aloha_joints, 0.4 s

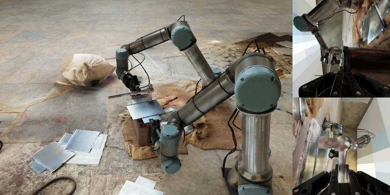R joints 86 -54 79 -24 -28 -98, 502 -36 253, -41 91 1, -12 -6 99, 23. L joints 72 -77 129 -50 147 -269, 429 135 178, 26 -96 -1, 0 1 -100, 5. Camera 449 1071 908, 1 -85 -53, -100 -1 0
[1.254, -1.352, 2.250, -0.879, 2.558, -4.692, 0.06, 1.496, -0.950, 1.374, -0.417, -0.488, -1.703, 0.26]

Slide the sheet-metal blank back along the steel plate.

[1.254, -1.352, 2.250, -0.879, 2.558, -4.692, 0.00, 1.498, -0.952, 1.367, -0.409, -0.486, -1.703, 0.00]
